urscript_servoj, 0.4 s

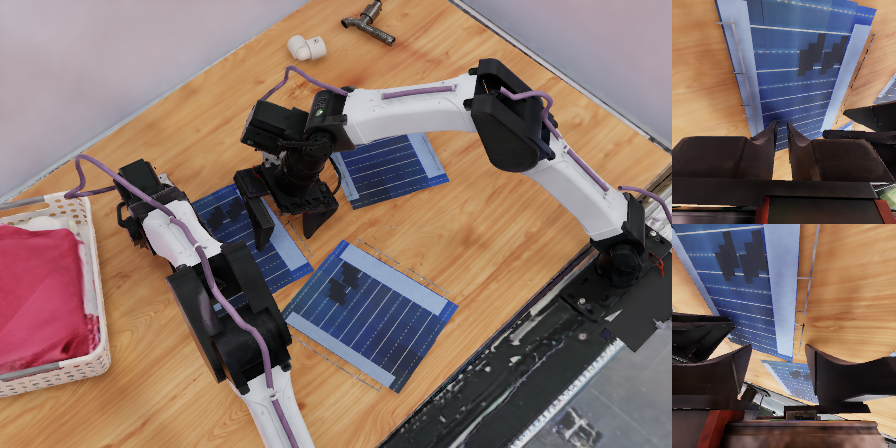R joints 36 135 112 -46 -8 50, 389 44 31, 20 34 -92, -18 -91 -37, 86. L joints -12 125 93 -42 20 -7, 423 152 20, 19 -39 -90, -17 -92 36, 16. Camera -190 460 1186, 39 -36 -85, -68 -74 0
servoj([0.6248, 2.3561, 1.9521, -0.7984, -0.1470, 0.8690]) # right
rq_move(5) # right
servoj([-0.2170, 2.1744, 1.6279, -0.7260, 0.3461, -0.1246]) # left
rq_move(209) # left

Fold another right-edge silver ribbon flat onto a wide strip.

servoj([0.6243, 2.3510, 1.9410, -0.7685, -0.1057, 0.8635]) # right
rq_move(43) # right
servoj([-0.2173, 2.1975, 1.6253, -0.7160, 0.3469, -0.1239]) # left
rq_move(211) # left
